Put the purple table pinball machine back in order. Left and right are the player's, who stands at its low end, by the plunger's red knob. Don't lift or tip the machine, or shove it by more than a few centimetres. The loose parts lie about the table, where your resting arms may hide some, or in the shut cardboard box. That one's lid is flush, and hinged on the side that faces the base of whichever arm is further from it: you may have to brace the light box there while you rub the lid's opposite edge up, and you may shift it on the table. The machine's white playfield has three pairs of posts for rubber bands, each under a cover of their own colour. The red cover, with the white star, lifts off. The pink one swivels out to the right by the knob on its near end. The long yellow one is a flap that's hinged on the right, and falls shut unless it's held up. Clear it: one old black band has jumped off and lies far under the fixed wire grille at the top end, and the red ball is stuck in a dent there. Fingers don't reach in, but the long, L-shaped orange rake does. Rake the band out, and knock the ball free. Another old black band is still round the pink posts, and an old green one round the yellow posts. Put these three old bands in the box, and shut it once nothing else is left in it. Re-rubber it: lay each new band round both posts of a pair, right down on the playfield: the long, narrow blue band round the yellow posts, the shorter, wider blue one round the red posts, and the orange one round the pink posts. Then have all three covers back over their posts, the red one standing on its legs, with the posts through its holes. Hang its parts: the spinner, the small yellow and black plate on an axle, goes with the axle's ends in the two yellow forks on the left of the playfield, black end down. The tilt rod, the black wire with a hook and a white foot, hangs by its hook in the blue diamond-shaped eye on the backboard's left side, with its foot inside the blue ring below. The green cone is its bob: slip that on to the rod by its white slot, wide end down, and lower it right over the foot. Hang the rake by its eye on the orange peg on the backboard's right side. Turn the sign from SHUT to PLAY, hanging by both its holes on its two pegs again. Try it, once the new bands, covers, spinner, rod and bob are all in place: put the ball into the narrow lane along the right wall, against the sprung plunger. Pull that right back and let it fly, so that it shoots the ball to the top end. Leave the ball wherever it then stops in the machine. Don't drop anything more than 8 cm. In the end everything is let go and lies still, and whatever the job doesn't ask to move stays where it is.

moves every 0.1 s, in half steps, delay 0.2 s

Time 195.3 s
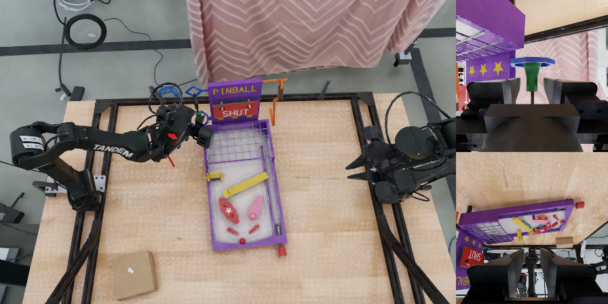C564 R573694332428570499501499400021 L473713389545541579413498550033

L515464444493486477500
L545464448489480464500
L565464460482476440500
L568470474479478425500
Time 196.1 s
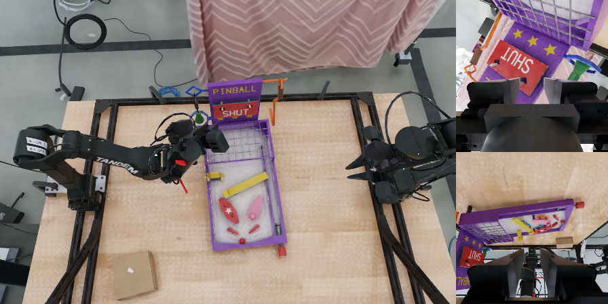C564 R573694332428570499501499400021 L486703374549526583424559527033

L547496519473494408500
L544494518474494413500
L531494512481496438500
L520496508488496462500
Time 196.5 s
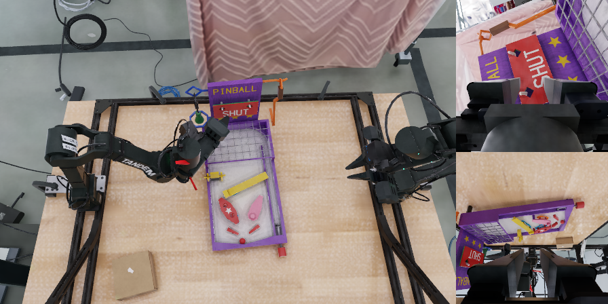C564 R573694332428570499501499400021 L497703378555507583475596509033

L509500504497498484500
L504498501499500494500
hold
hold
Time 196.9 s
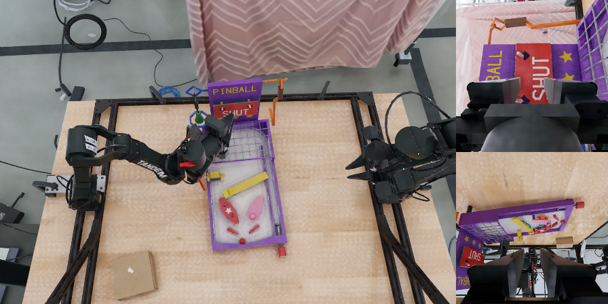C564 R573694332428570499501499400021 L500702379554500584499600501033

hold
hold
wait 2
L500498500500500500540
L500500500500500500540
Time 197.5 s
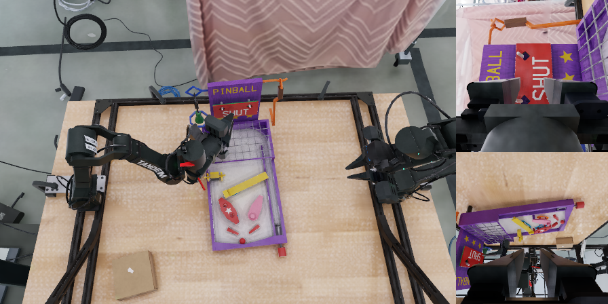C564 R573694332428570499501499400021 L500702379554500584499600501033

L500500500500500500534
L500500500500500500514
L500500500500500500505
hold
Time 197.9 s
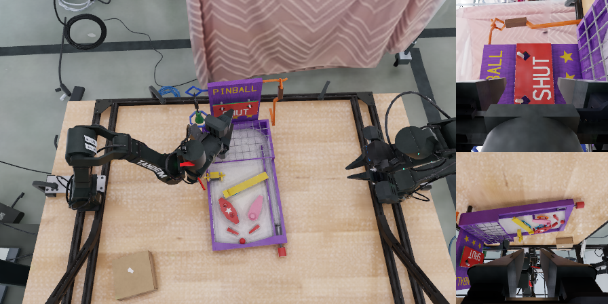C564 R573694332428570499501499400021 L500702379554500584499600501077

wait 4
L506500511
L513498522
L521498534
L527498541
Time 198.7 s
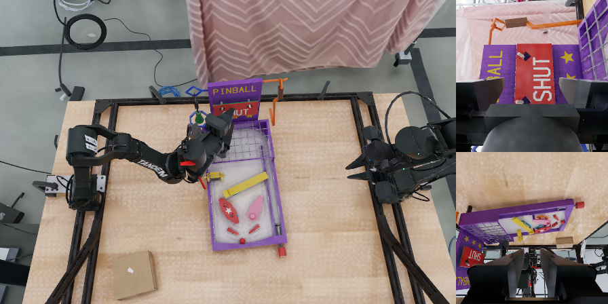C564 R573694332428570499501499400021 L501702380554500584499600501079

L521498532
L517500521
L508500509
hold
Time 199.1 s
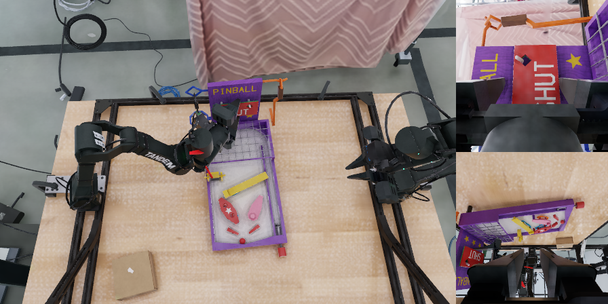C564 R573694332428570499501499400021 L505702387554500584498600501079

hold
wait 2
L500502498500500500492
L500500500500500498492
L500500500500500500484
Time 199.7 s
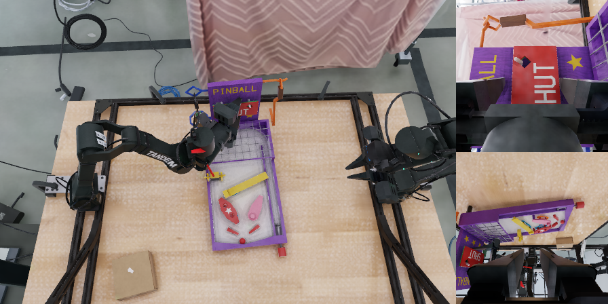C564 R573694332428570499501499400021 L506702388554500584498600501078

L500500500500500500484
L500500500500500500484
L500500500500500500484
L500502500500500500492
